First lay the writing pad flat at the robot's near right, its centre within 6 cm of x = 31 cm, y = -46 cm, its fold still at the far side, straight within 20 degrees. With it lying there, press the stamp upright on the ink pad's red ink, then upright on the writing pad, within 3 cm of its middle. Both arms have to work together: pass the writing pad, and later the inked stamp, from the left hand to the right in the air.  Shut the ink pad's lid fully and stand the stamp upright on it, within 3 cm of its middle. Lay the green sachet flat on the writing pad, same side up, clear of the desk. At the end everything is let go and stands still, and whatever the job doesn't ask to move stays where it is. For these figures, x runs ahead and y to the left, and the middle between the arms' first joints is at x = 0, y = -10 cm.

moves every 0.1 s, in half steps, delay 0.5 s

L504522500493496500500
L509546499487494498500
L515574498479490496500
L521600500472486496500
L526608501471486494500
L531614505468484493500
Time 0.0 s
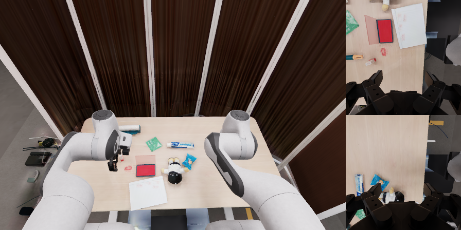C547 R570703361500600501504501400085e572618244 L443704357497600496501496400085e448618242

L531614505468484493500
L534610506468484493500
L533608509468484493500
L534604510469484495500
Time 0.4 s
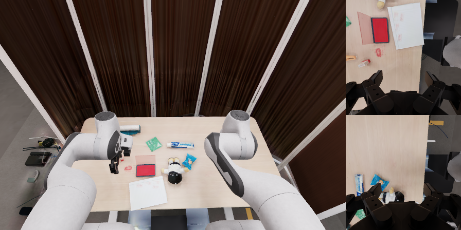C547 R570703361500600501504501400085e572618244 L444713356498599487505487401085e447615250

L533604513469484495500
L533606513469484495500
L532608511468484493500
L532608511468482493500
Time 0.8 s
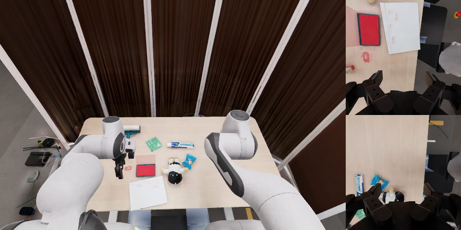C547 R570703361500600501504501400085e572618244 L446727355502597474510474404085e447612264

L528580512476486495500
L521574513485490497500
L517566513492494498500
L517560509496494500500
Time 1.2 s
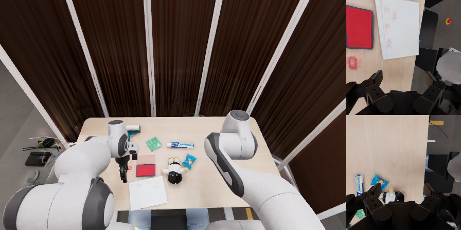C547 R570703361500600501504501400085e572618243 L449742354507591460515459410085e446612284

L517554506497494499500
L519548505
L519538505
L518534503
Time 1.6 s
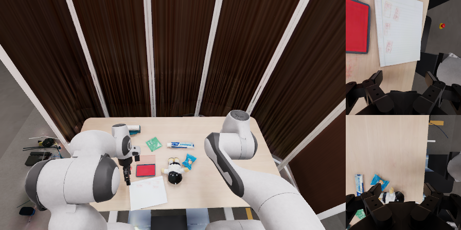C547 R570703361500600501504501400085e572618243 L450753355509587452518451415085e446614299

L516532504
L516532504
L516532504
L516534504
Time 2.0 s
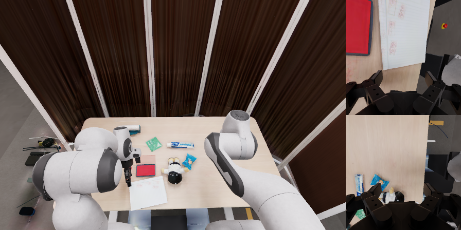C547 R570703361500600501504501400085e572618243 L451759355510587452519451415085e446616305

L516530504
L516526504
L516520504
L516516504
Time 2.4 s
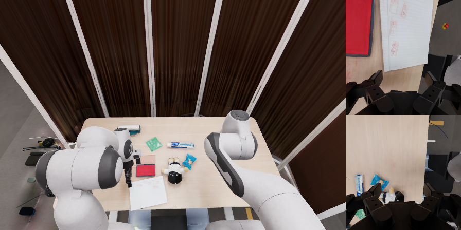C547 R570703361500600501504501400085e572618243 L451762355510587452519451415085e446617307

L516514504
L516512504
L514512504
L511510503
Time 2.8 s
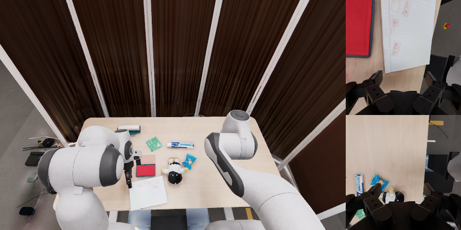C547 R570703361500600501504501400085e572618243 L451765355510587452519451415085e446618309

L505506501
hold
hold
L498496501
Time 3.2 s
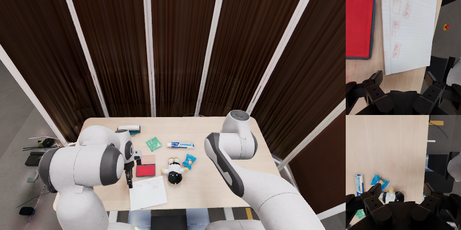C547 R570703361500600501504501400085e572618243 L452766355511587452520450415085e446618310

L500496500
L499496498
L499496498
L499496498
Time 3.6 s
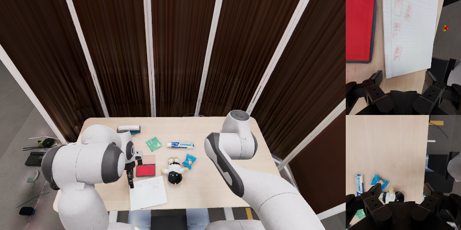C547 R570703361500600501504501400085e572618243 L453767356511586451520450416085e446619312

L499496498
L499496498
L499496498
L499496498
L499496498
L499496498
L499496498
L498498497
L498498497
L500500496
L499500494
L499500494
L500500496
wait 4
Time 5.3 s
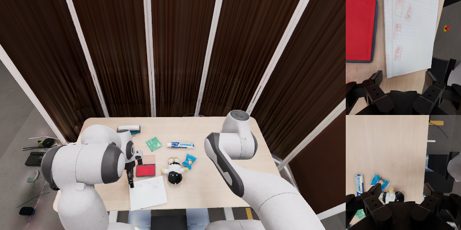C547 R570703361500600501504501400085e572618243 L453766356511587451520450416085e446619312

L497508499
L497518499
L497530499
L497542502
L498548504
L498552504
L498552501
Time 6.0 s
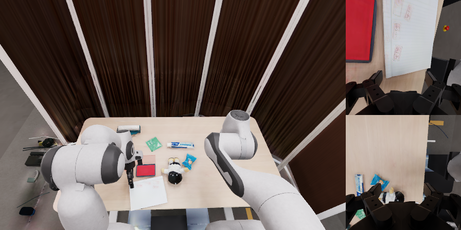C547 R570703361500600501504501400085e572618243 L453766356511587451520450416085e446619312

L500548500
L501540495
L505530488
L507524484
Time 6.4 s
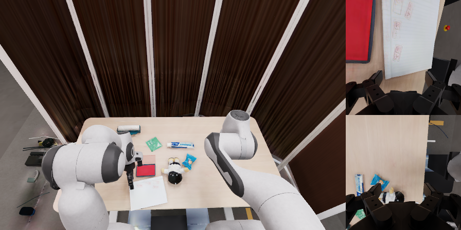C547 R570703361500600501504501400085e572618243 L453769355511587451520450416085e446620313

L510520482
L517516474
L523514461
L530512448
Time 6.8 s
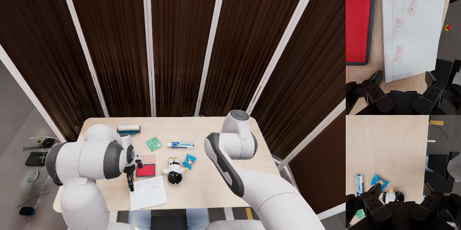C547 R570703361500600501504501400085e572618243 L452773353511586451521450416085e446621316

L532510440
L530508445
L527506452
L522506459
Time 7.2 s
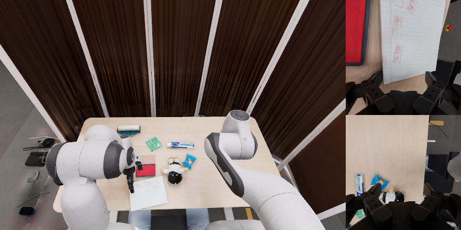C547 R570703361500600501504501400085e572618243 L453774351511587451522450416085e446621316

L523506464
L517506474
L514506480
L508496502
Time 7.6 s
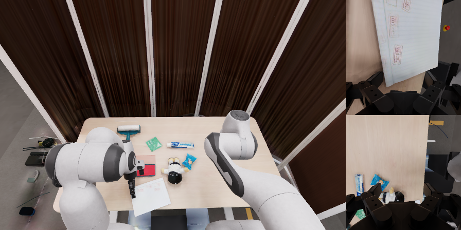C547 R570703361500600501504501400085e572618243 L456775343511586451521449416085e447620313

L506488518
L504462523
L502438527
L501444525
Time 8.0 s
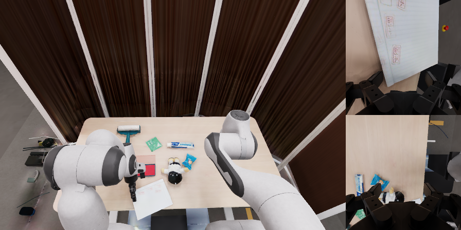C547 R570703361500600501504501400085e572618243 L457775340511586451521450416085e448619311

L499460519
L495480512
L496496505
L495502503
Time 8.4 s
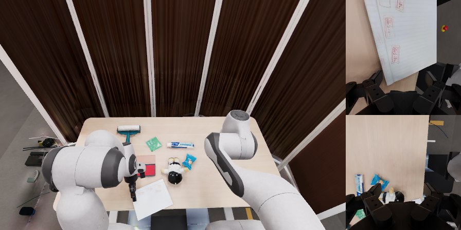C547 R570703361500600501504501400085e572618243 L458772340511586451521450416085e448618308

L496504500
L495504503
L495504503
L495504503
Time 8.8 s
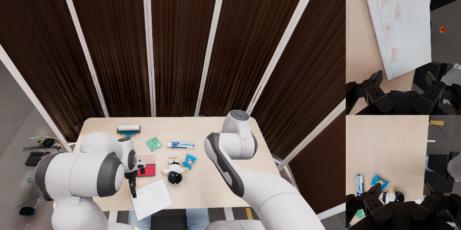C547 R570703361500600501504501400085e572618243 L458766343512587452520451415085e448615303

L495504503
L495504503
L496504505
L499504505
L499502505
hold
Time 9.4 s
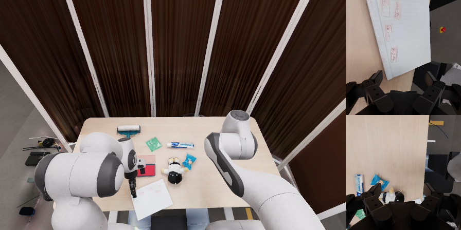C547 R570703361500600501504501400085e572618243 L458766343512587452520450416085e448615303

hold
hold
hold
hold
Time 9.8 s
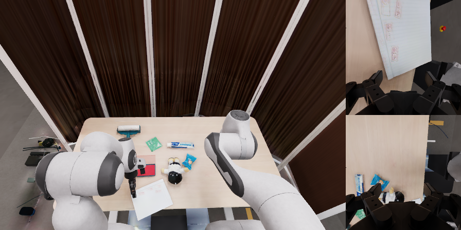C547 R570703361500600501504501400085e572618243 L458766343511587451520450416085e448616304

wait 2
R497506502492508507471 L499480491499498498471
R491512505483516515471 L497462483498494497471
R487520510475524524471 L498460480494480490471
R488526514466530529486 L499462482493466483486
R489530520462534529500 L502470480491454480500
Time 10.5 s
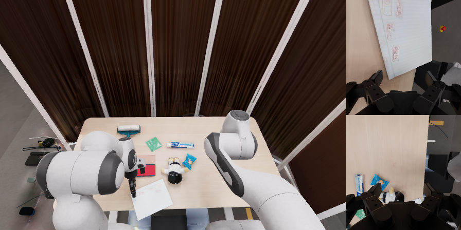C547 R570703361500600501504501400085e572618244 L458766343511586451520450416085e447616304

R489532525458534532500 L506478478490450476500
R487532526458534532500 L509482476489450474500
R487532526458534532500 L513486474490450471500
R487530526458534532500 L513490471492450470500
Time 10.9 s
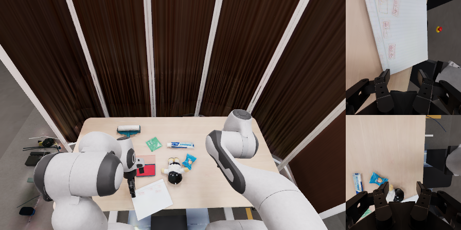C547 R568704361493600497498497400056e573617246 L457764341514584448523446419056e447615303

R486528524458534532500 L513494471492450470500
R485526523460534530500 L511496471493450472500
R485526523460534530500 L512498472493450472500
R487526521460534530500 L513502474493450472500
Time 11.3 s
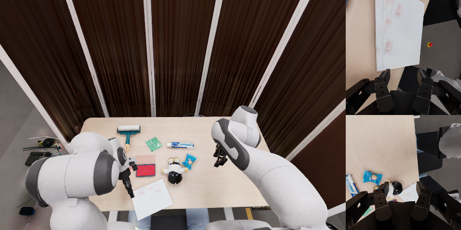C547 R566708362475595483485479403056e574613259 L455761338533578447537438431056e444615301

R487526521460532530500 L512502477493450472500
R488526523460532530500 L511506475493450472500
R489526525458532532500 L509508472493448472500
R487526526458532532500 L508512470493448472500
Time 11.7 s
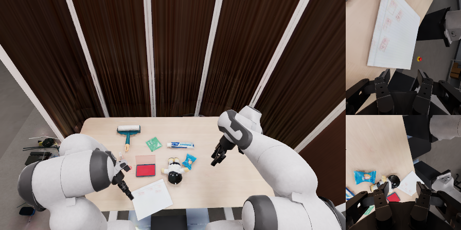C547 R563712365455585472474457414056e575611275 L455759333556569454546428448056e440615301

R489526525460532530500 L507514468493448472500
R489526525460532530500 L505518469494446474500
R489526525461532532500 L505520469492446475500
R489524525461532532500 L504524472493446476500
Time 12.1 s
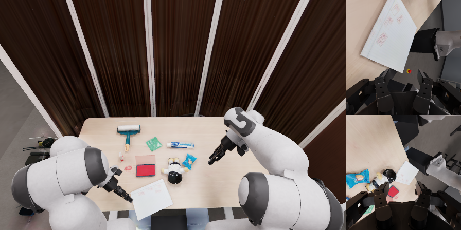C547 R561715367440573467469441425056e576611286 L454759329571560463548420464056e436616302

R491526524461532532500 L504526475493446476500
R492526526461532532500 L503536477495452480500
R492526526461532532500 L502546480496456481500
R493522523464528530500 L503562489500470488500
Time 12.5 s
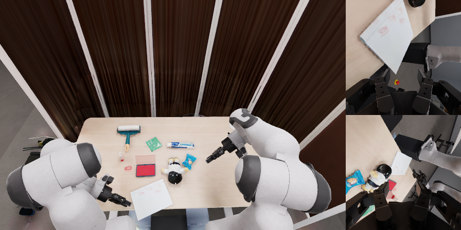C547 R559719369424556467469424442056e578614299 L453760323585548478545413482056e430618306

R496520521470522524500 L506570499503480494500
R498514517474518520500 L502572508505488497500
R498510517480514517500 L503568512507494500500
R500504516483512515500 L502562515508496502500
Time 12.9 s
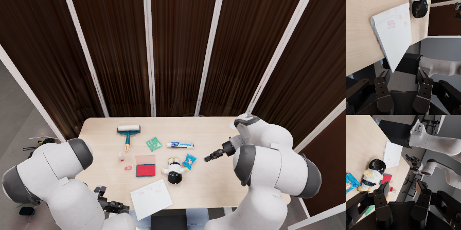C547 R556722371412538472474412461056e580617309 L452763318592538496538407499056e421623311

R498506517480516517500 L502546515508496502500
R498510520477518520500 L502532515508496505500
R498514517475520521500 L502522515508494505500
R497520515474520522500 L502516515509494507500
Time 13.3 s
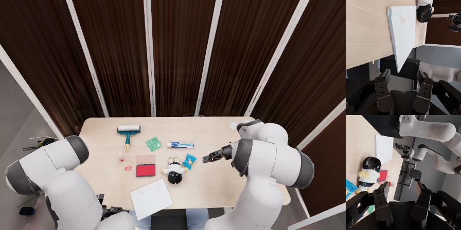C547 R555726373405523479482405476056e582621317 L453771315594533504533406505056e414632320

R496522514474520522500 L504514514510494506500
R495520512475522524500 L504514514510494506500
R495516508479518519500 L503512510508494505500
R498510504485512514500 L504508502
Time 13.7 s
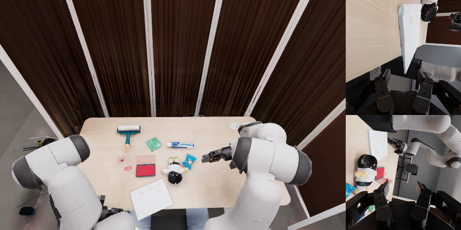C547 R554726375403517484486402484056e583623320 L453775315595532502532405505056e411637325

R498504501489506509500 L503504498
R497498502492504507500 L504500495
R497494502492504507500 L503500498
R497496502494504506500
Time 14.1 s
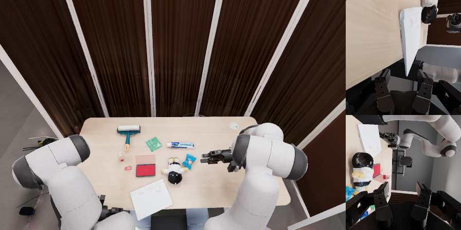C547 R553728377401507492494400494056e585627325 L452776317594533505533406503056e411637325

R498498501496504505500
hold
hold
hold
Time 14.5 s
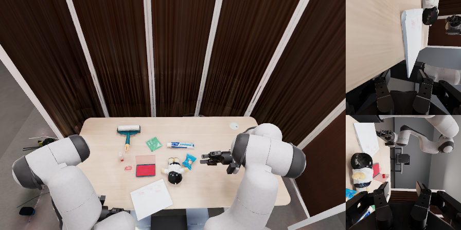C547 R553730377400503495497400498056e586628327 L453777317594534507534406502056e411638325

hold
hold
hold
hold
